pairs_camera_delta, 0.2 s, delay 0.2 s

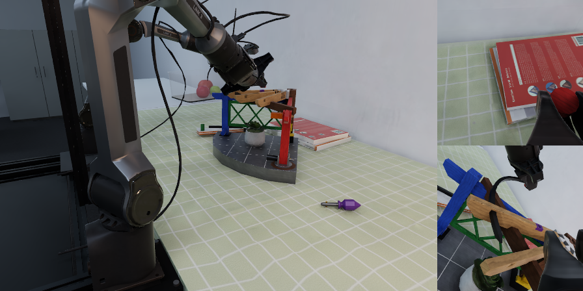R 84 -180 770, 25 -12 96, 79 -55 -27, 18. L 152 -222 1027, 80 43 41, 29 33 -90, 20. Camera 337, 0 -94 -34

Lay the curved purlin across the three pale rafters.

R: position x=+0 y=+0 z=+0 rotation rx=+0.1 ry=+0.1 rz=+0.0 | L: position x=-4 y=+1 z=-3 rotation rx=+0.6 ry=-1.8 rz=-1.0 grip=-4
